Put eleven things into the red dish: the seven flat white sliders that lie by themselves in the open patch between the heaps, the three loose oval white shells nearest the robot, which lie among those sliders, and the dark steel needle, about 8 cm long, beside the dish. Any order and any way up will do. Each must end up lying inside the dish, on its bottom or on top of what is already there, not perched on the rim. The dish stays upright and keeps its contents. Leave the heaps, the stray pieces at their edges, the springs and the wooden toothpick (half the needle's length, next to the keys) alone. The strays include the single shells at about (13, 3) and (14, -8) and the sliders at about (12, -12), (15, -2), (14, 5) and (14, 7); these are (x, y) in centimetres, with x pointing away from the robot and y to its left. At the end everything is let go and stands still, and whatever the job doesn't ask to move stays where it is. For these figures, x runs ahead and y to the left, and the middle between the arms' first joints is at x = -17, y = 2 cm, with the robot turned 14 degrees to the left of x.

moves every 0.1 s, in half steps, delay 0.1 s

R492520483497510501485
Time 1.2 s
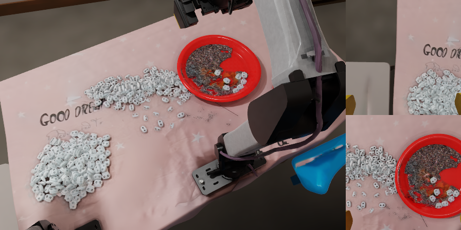C562 R516608371479590537589502545094 L392604313479587544589500545094

R482540466493522501485
R472578440485548504476
R467596425480570506483
R470620424476598509475
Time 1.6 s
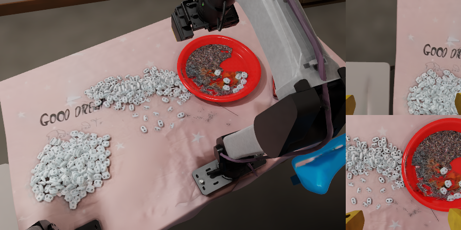C562 R512617364482593532593505537069 L392604313479587544589500545094

R475634432474618510484
R478648445472634510476
R481652454472642510484
R484648471474642509488
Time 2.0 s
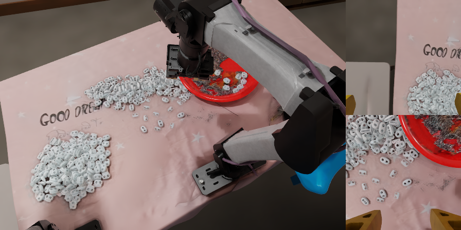C562 R506641350495598519599507489038 L392604313479587544589500545094

R486644481474638509500
R486622492478622510500
R485604494480608511500
R487572501487578510500
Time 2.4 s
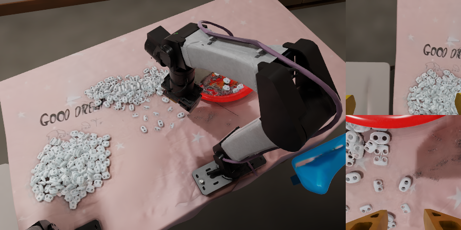C562 R504664345502600504574501433031 L392604313479587544589500545094

R491552500492554508500
R496528500496530505500
R500514496497518501500
R505506493496510498500
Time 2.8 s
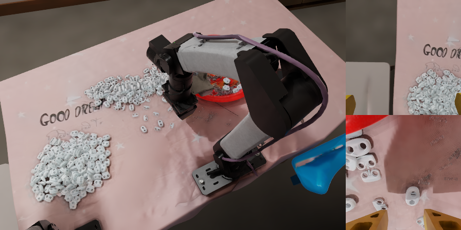C562 R502672346498600501555502416031 L392604313479587544589500545094

R509506489495506496500
R512506488493504495500
R515506487494504493500
R513504486494502493500
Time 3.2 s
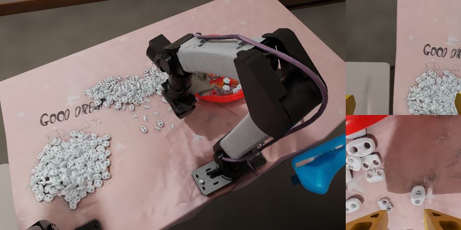C562 R501672347497600502552503415031 L392604313479587544589500545094

R512504488493502495500
R510502491495500496500
R507502494
R503500497
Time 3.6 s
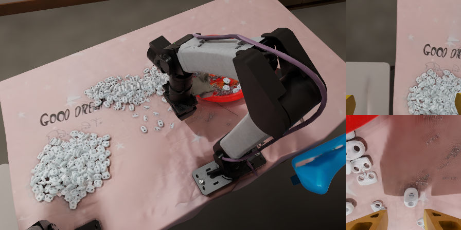C562 R502672346498600499551500414031 L392604313479587544589500545094

hold
hold
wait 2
R503508503500482500500
R505518504500466500500
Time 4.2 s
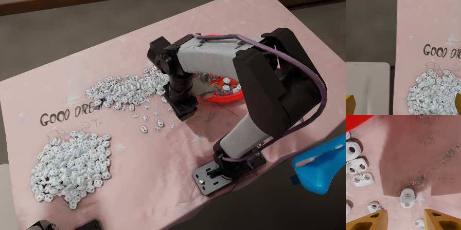C562 R503672345499600499552499415031 L392604313479587544589500545094

R505524504502468501500
R499524506504476502500
R493518510506486502500
R493516512506492502500
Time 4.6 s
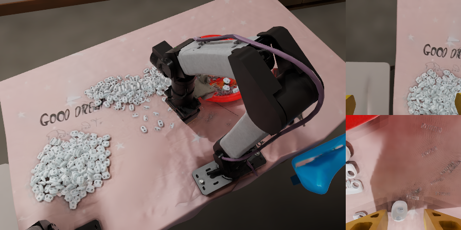C562 R505676344501600496561497421031 L392604313479587544589500545094

R493514510506494502500
R495512507506496502500
R497510507506496502477
R497510507506496502477
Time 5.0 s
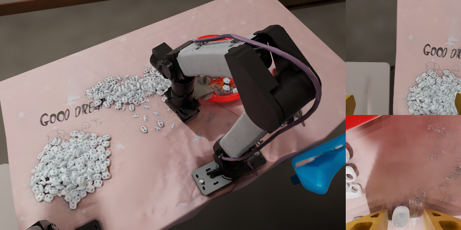C562 R504677345500600497563498422025 L392604313479587544589500545094

R502508501502498501488
R504508495500498500495
R504508495501498498495
R504508495501498498495
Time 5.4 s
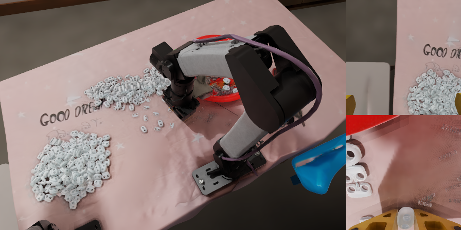C562 R503677345498600499563500422013 L392604313479587544589500545094

R504494495
R503478497
R503462497
R503446499
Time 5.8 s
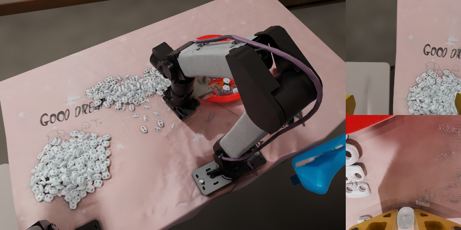C562 R504677345499600498563499422013 L392604313479587544589500545094

R496450509
R493464512506498502490
R495480507
R494484508
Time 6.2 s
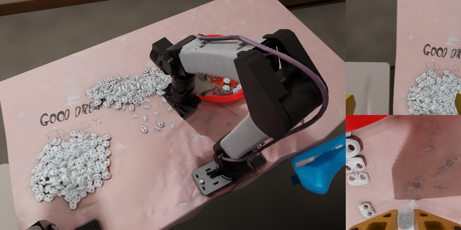C562 R505673344500600497563498422013 L392604313479587544589500545094

R493484510
R493484512506498502490
R493486512506498502490
R493488510
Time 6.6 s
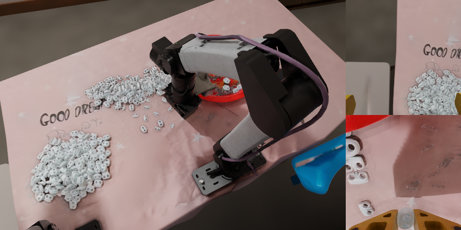C562 R505672344500600497563498423013 L392604313479587544589500545094

R498492506
hold
hold
hold
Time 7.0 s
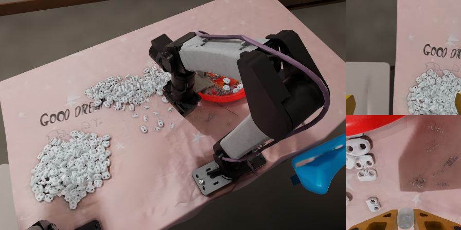C562 R504671345500600499564499423013 L392604313479587544589500545094

hold
R508488512499498502490
R516474524499494502490
R533464554499488502490
R547464573500482500490
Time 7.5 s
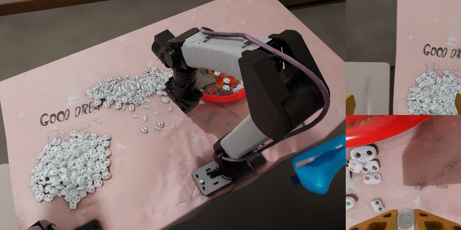C562 R506668348499600500564500423013 L392604313479587544589500545094

R563482586496476498490
R569502591494472498490
R565524585493468497490
R555536579496466500490
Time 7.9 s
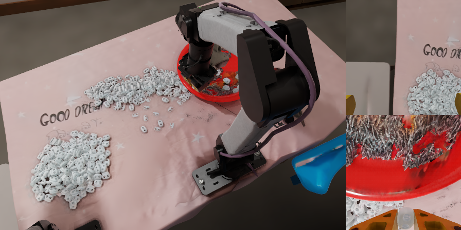C562 R516664363499600500567501426013 L392604313479587544589500545094

R535546561497466501490
R522550549501470503490
R508542532503478503490
R500532524504484502490
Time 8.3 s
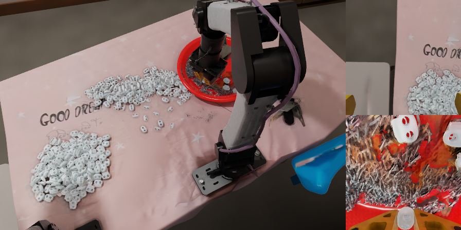C562 R523670371500600497576498436013 L392604313479587544589500545094

R498522514504492502514
R499520508501496503511
R498518504499498502509
R500518500
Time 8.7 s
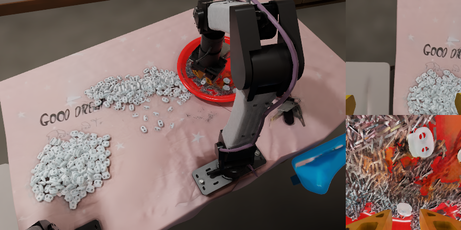C562 R523671374499600500580500440023 L392604313479587544589500545094

R500518500
R500518500
R490498489497498501500
R476474479497494501500
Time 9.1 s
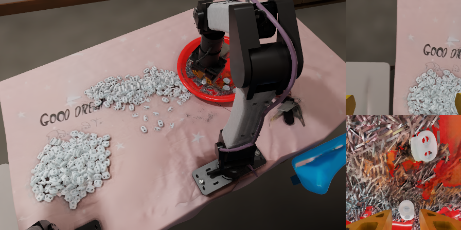C562 R523672374499600499580500440023 L392604313479587544589500545094

R450452454499490502505
R424436434499486502505
R401440416501484503500
R395460400497484501500
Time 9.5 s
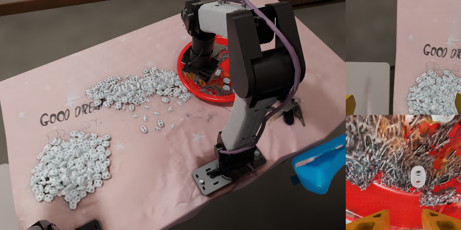C562 R515667369499600500585501447027 L392604313479587544589500545094

R407492403496488500500
R424514410494492499500
R449526436496498500500
R464530462499498502500
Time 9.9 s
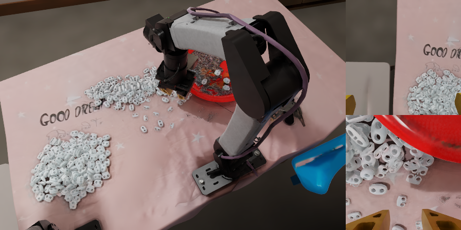C562 R499666354501600498592499460027 L392604313479587544589500545094

R479534484
R488538493
R493536495
R493532497
